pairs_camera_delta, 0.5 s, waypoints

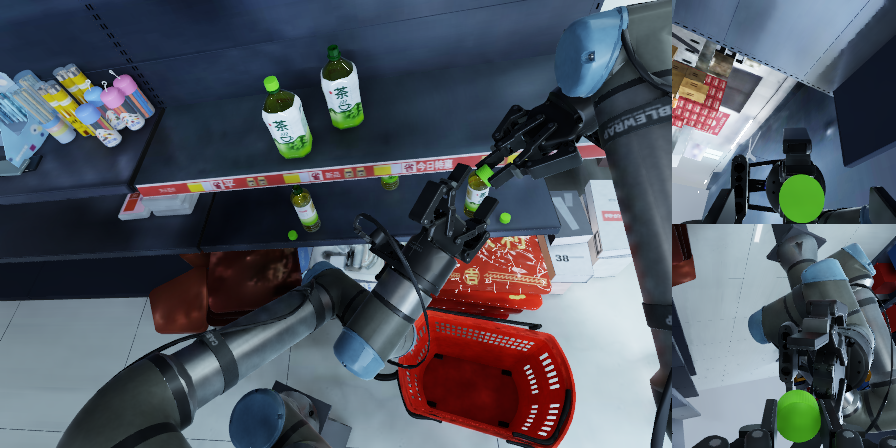R 221 -73 522, -72 61 33, 21 65 -73, 31. L 208 -60 528, 56 -83 1, -66 -46 -59, 87. Camera 674, -19 -52 -83

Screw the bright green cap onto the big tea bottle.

R: position x=+21 y=+13 z=-7 rotation rx=+10.4 ry=+1.0 rz=-18.2 grip=-31 | L: position x=+0 y=+0 z=+1 rotation rx=+0.0 ry=+0.1 rz=+0.0 grip=+1
